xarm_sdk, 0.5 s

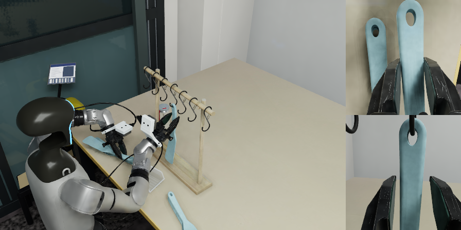R 441 4 251, 90 9 43, 9 -100 1, 31. L 294 142 59, 3 -62 -78, -96 -24 15, 20. Camera -218 -757 957, 54 62 -57, 76 -65 0
right.set_servo_cartesian([441.2, 4.3, 251.4, 1.4, -64.6, -176.0])
right.set_gripper_position(323)
left.set_servo_cartesian([294.3, 142.0, 59.2, 169.4, -37.2, -69.7])
left.set_gripper_position(210)

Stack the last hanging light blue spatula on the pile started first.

right.set_servo_cartesian([441.1, 4.7, 252.3, 1.1, -64.6, -175.5])
right.set_gripper_position(0)
left.set_servo_cartesian([307.2, 146.1, 52.9, 169.4, -37.2, -69.5])
left.set_gripper_position(0)
